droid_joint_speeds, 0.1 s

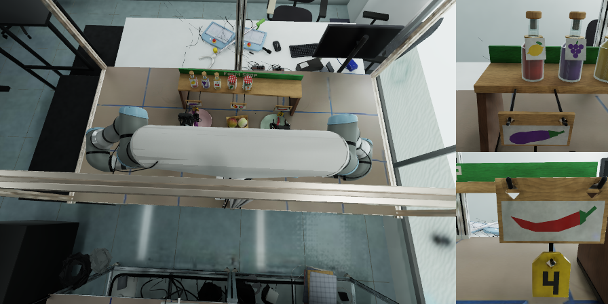R joints 10 -87 94 -40 22 75, 470 -335 105, 97 -2 -26, -2 -100 0, 88. L joints -13 -85 -123 -123 -34 -73, 447 321 247, 92 -3 -39, -3 -100 1, 62. Camera -233 23 1540, 29 2 -96, 4 -100 -1

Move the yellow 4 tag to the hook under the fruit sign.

[0.00, 0.00, 0.00, 0.00, 0.00, 0.00, 0.00, 0.00, 0.00, 0.00, 0.00, 0.00, 0.00, 0.29]
